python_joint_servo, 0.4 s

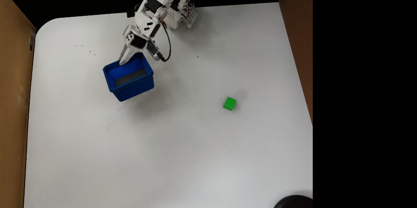R joints 45 -34 60 10 54, 175 -166 99, 57 -56 -59, -81 -28 -51, 8. Camera 534 -100 749, -35 2 -94, 7 100 -1
arm.servo_j([0.783, -0.589, 1.044, 0.181, 0.935])
arm.gripper.move(0.008)

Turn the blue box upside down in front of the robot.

arm.servo_j([0.426, -0.595, 1.059, -0.020, 0.102])
arm.gripper.move(0.000)
